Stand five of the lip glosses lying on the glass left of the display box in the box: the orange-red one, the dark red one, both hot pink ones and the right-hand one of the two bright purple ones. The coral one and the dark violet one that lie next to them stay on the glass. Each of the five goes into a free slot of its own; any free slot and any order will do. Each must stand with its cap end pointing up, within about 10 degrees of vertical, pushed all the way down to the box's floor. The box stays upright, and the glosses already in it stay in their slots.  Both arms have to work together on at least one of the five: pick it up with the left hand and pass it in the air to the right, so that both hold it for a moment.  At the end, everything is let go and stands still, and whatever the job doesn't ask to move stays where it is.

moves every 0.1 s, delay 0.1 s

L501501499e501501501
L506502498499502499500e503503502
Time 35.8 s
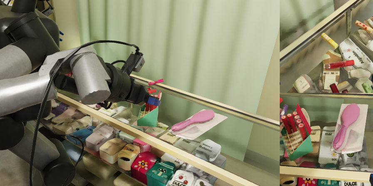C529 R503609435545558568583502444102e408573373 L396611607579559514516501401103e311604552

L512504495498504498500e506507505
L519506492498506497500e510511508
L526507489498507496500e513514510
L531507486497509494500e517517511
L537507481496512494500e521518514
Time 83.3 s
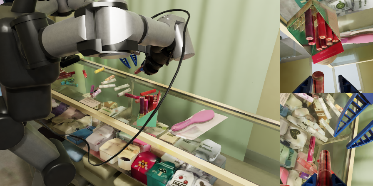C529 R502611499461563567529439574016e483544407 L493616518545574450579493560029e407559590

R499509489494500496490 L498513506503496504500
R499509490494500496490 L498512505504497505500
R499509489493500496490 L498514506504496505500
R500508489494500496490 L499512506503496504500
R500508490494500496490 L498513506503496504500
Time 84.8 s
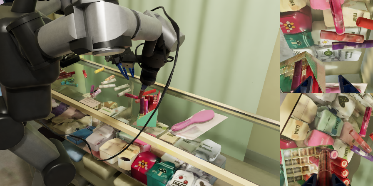C529 R503626483478588541519462591016e480541403 L490635528534590473563499577029e414556584

R498513494496500498490 L499512506503496504500
R498513496 L498511506503496504500
R498513497498500500490 L498511506503496504500
R498513497 L499510505503496504500
R497511498498500500490 L499509504502498503500
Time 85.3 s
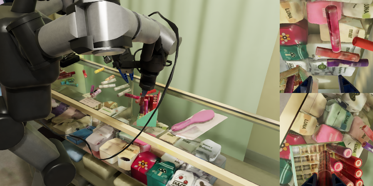C529 R503632481481591538519466592016e480541404 L489640530529594480557500582029e416557581

R498510498 L500508504502498502500
R498509500 L499508504502497503500
R498509500 L498508503502498503500
R499509499 L499506503502498502500
R499508499 L499506503502498502500
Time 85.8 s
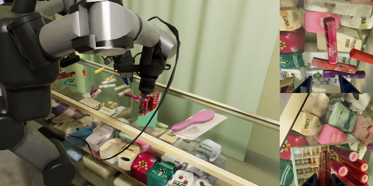C529 R503635481481591537518467593016e481542405 L489644532526595483554500584029e418557579

R499507499 L500505503
R499505499 L500504503501499501500
R499505499 L500505502501499502500
R499506499 L499505502
R499506499 L499505502501499502500
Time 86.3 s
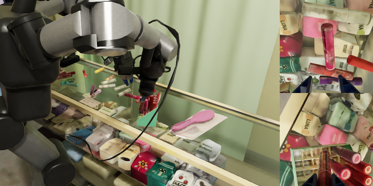C529 R503638482481591537518467593016e482542406 L489645533524596485552500585029e419558578

R499505499 L498505502
R499505499 L499505501501499501500
R499505498 L499504501501499501500
R499505498 L499504501501499501500
R499505499 L500504502501499501500
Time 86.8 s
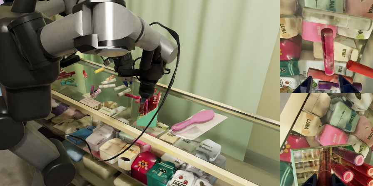C529 R503639482481591536518467593016e482543407 L488647534522597487550500586029e420558577

R499505499 L500504502501499501500
R500505499 L500504502501499502500
R500505499 L499504502
R499505499 L499504502501499501500
R499504499 L499504502
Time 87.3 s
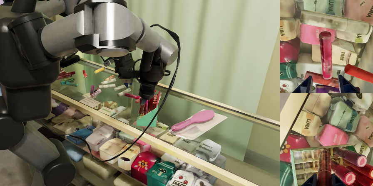C529 R503641482481591536518467593016e483543407 L488648535521597489548500587029e421559576

R499502499 L499503501
R499501499
R499501499
R499501499
R499501499
R499501499
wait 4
R500502498500499500490 L500501500
R500504498 L501503500
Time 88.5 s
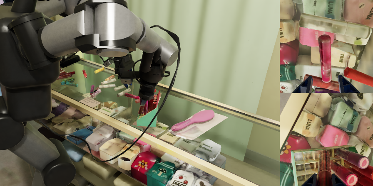C529 R502642482480591536518467593016e483543407 L488649535520597489548500587029e421559576

R501505499 L501504500
R501505500 L501505500
R501504499500500497490 L500504500
R501503499499500495490 L500503500
R497502501499500494490 L500504500
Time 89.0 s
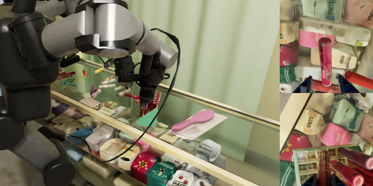C529 R503644481484592535517467593016e483543407 L488651535520597489548500587029e422560576

R496502502500501493490 L500506500
R494502502500501493490 L500507501
R493503501500500493490 L501507501
R494502500499500495490 L501506501
R495501497498500497490 L501505500
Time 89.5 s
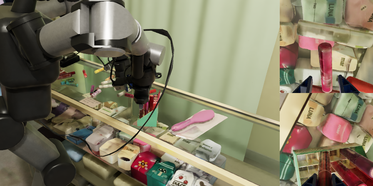C529 R501646481496594534515467593016e482542406 L488654535520597489548500587029e422562576

R498500500495500498490 L501505501
R499500502492500499490 L500505501
R500500506491498499490 L500505501
R501500506491498500490 L501505500
R501499507491499499490 L501506500
